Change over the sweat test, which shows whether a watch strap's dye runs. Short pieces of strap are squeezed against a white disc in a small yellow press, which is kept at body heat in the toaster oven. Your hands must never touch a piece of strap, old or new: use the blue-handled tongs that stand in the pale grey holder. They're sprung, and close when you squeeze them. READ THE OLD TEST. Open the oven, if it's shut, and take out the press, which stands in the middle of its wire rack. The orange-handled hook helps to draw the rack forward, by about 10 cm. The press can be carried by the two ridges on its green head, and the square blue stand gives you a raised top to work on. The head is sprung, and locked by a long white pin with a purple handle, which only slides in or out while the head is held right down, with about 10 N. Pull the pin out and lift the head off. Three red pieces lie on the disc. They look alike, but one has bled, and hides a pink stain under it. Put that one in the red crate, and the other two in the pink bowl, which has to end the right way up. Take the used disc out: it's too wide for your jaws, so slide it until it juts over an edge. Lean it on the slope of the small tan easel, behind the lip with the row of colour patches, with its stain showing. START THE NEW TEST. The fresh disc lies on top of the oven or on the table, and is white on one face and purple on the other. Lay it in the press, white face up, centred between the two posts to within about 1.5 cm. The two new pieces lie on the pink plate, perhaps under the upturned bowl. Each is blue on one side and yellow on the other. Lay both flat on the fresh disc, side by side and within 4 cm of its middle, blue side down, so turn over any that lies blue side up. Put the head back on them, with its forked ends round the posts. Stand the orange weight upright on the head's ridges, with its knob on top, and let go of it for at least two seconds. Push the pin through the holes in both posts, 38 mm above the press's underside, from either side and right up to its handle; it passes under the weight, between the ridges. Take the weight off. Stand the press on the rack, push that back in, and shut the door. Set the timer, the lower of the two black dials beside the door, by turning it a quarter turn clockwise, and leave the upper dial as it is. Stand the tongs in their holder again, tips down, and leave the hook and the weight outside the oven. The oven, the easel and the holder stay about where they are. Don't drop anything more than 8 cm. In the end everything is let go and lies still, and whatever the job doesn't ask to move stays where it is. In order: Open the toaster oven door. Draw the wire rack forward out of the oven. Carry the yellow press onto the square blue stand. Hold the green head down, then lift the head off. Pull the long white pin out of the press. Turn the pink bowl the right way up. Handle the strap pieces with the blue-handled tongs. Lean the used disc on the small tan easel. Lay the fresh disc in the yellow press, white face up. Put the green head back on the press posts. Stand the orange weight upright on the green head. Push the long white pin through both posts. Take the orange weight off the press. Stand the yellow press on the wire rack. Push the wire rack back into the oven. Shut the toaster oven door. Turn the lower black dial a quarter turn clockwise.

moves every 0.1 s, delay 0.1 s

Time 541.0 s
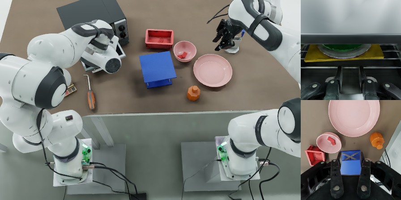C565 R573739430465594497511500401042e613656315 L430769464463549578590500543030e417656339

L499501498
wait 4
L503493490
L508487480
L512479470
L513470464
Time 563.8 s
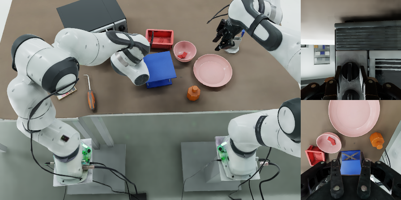C565 R573739430465594497511500401042e613656315 L465770469469531590405499468031e424661356

L502498497500500500490
L506496498
L506496499
L506496499
L506496499
L506496499
L506496499
L506496499
L507496497
L507495496
L508495495
L508495494
L508495494
L508495494
L508495494
L508495494
L508495494500501499491
L508495494500501499491
L508495494500501499492
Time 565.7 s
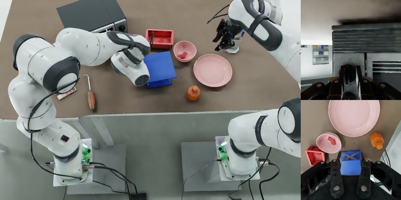C565 R573739430465594497511500401042e613656315 L464770468468530590406499467020e424662356

L509495494
L508495494
L508495494
L508495494
L508495494
L508495494
L508495495
L508496497
L508496497
L508496497
L508496497500501499480
L508496497
L508496497
L508496497
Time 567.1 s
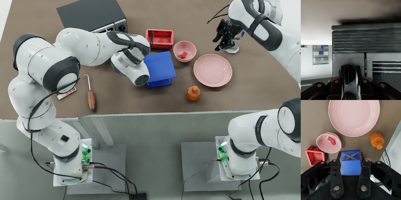C565 R573739430465594497511500401042e613656315 L464770468468530590406499467020e425662356

L508496497
L508496497
L508496497
L508496497
L508496497
L508496497
L508496497
L508496497
L508496497
L508496497
L508496497
L508496497
L508496497
L508496497
L508496497
L508496497
L508496497
L508496497
L508496497500501499516
L508496497500501499516
L508496497500501499516
L503496497500500500508
L493498498
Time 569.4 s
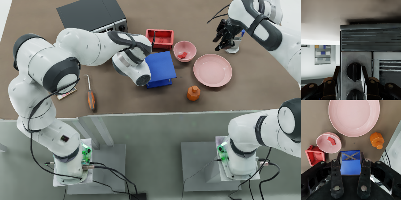C565 R573739430465594497511500401042e613656315 L469769468471531591405501470036e425662356

L486501499
L484501499500497502500
L485501499500498502500
L488501498
L492500498
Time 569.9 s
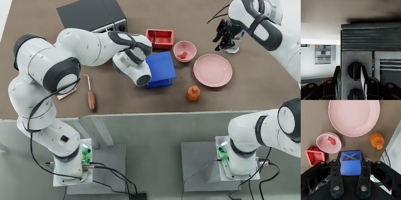C565 R573739430465594497511500401042e613656315 L467770468470531590405500468036e425662356

L496498498
L500496496
L502494494
L503494491
L504493489
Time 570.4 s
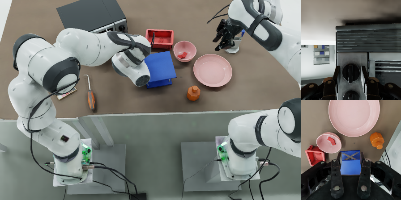C565 R573739430465594497511500401042e613656315 L466770467469531590405500467036e425662356

L505493488
L505492488
L505493491
L504494493
L503496495500500500480
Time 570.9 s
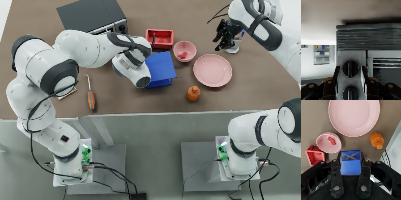C565 R573739430465594497511500401042e613656315 L466769465469531590405500468036e424661354

L503496496500500500480
L504497497500500500482
L504496497
L504496497
L503497498
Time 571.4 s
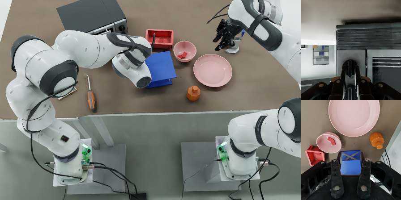C565 R573739430465594497511500401042e613656315 L467768464469531590406500467016e424661353

L502498499
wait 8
L499502502
L498502504
L498503507
L497504509
L497505510
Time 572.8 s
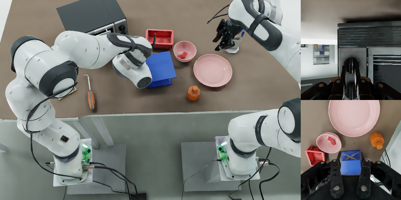C565 R573739430465594497511500401042e613656315 L467768464469531590406500467016e424660353

L498505512
L499506513
L500507514
L501507514
L503507513
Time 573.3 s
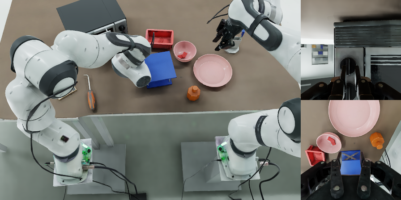C565 R573739430465594497511500401042e613656315 L465768465467531589406500466016e424660353

L504507512
L505507512
L505507512500502500484
L505506511500502500484
L505506509500502499486
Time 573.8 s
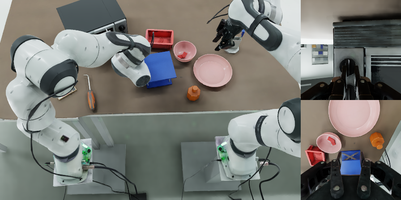C565 R573739430465594497511500401042e613656315 L465768466468530590406499467008e424661354

L500504507
L500503507
L499503507
L499503507
L499503507
L499503507
L499503507
L499503507
L499503507
L499503507
L499503507
L499503507
L499503507
L499503507
L499503507
L499503507
L499503507
L499503507
L499503507
L499503507
L500502505
L500502503
L500502503500500499514
L500502503500500499514
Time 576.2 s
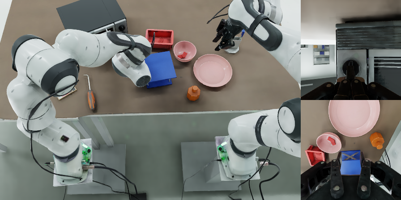C565 R573739430465594497511500401042e613656315 L466769466469531590405499467002e424661355

L500502503500500499512
L501501502
L503500500
L503499499
L502498498
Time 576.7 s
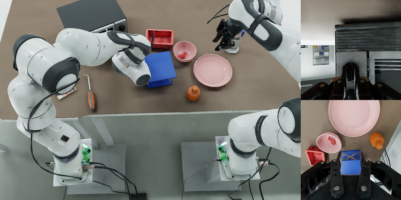C565 R573739430465594497511500401042e613656315 L466769468468531590406499467014e424662356

L501498498
L501498498
L501498498
L500498499
L499499500
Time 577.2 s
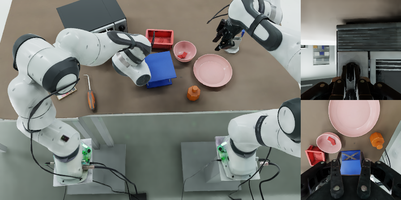C565 R573739430465594497511500401042e613656315 L466770468469531590405500467014e425662356

L498499502
L498500503
L497500504
L496501505
L496501505
L497501504
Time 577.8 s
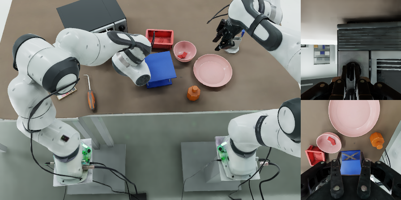C565 R573739430465594497511500401042e613656315 L466769468469530590405500468014e424662356

L498502503
L498502503
L498502503
L498502503
L498502503
L498501503
L498501503
L498501503
L498501503
L498501503
L498501503
L498500503
L498500503
L498500503
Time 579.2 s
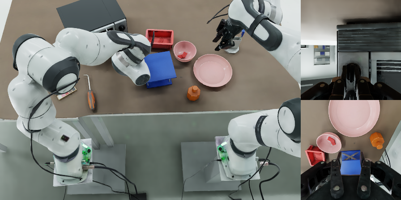C565 R573739430465594497511500401042e613656315 L466770468469531590405500468014e424662356

L498500503
L498500503500499500486
L498499503500499500486
L498499503500499500488
L500499500500500500493
L500499500500500500493
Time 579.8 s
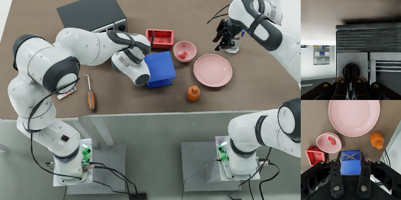C565 R573739430465594497511500401042e613656315 L466770468469531590405500468007e424662356

L500499500500500500493
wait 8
L500498499499502506493
L501498498497503512493
L501498498494507522493
L501498498491510530493
L501498499489512535493
L501498499489512537493
L502498499488513538493
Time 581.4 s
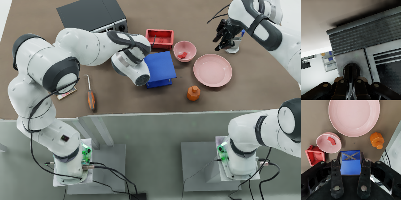C565 R573739430465594497511500401042e613656315 L465770468469531590408466480007e424662356

L502498500488513538493
L503498500488513538493
L503498500488513538493
L504499500488513538493
L504499500487513538493
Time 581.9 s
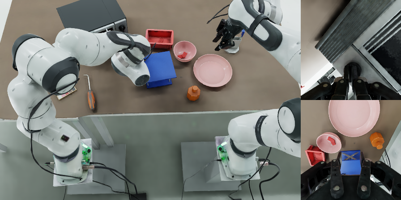C565 R573739430465594497511500401042e613656315 L465769468468530590433426501008e424661356

L504499500487513538493
L505500500487513538493
L505500500487513537493
L505501500487513537493
L505501500490509526493
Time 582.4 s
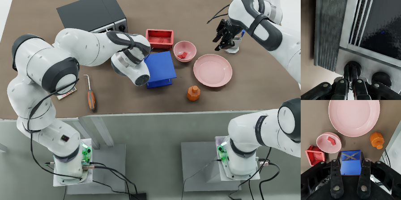C565 R573739430465594497511500401042e613656315 L465769468468529590471406520008e424661356

L505502500494506516493
L505502500496503508493
L505502500497502504493
L505502500497501503493
L505502500498501503493
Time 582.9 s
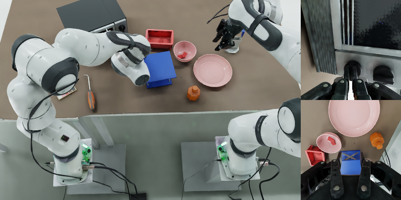C565 R573739430465594497511500401042e613656315 L465769468468529590488404527008e424661355

L505502500498501502493
L505503500498501502493
L505502500498501502493
L505502500498501502493
L505502500498501502493
L505503500498501502493
L505502500498501502493
L503501499498501502493
L501499498498501502493
L501499498498501502514
L501499498498501502509
L501499498498501502509
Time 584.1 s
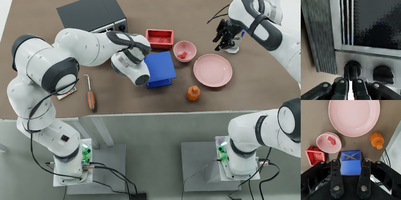C565 R573739430465594497511500401042e613656315 L465769468469530590487405528017e424661355

L499497499499501503500
L499497499499501503500
L499497499
L499497499
L499497499
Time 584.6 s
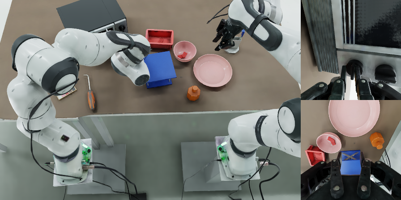C565 R573739430465594497511500401042e613656315 L465769468469530590489405528016e424661356

L499497499
L499497499
L500496496
L501495493
L502493488
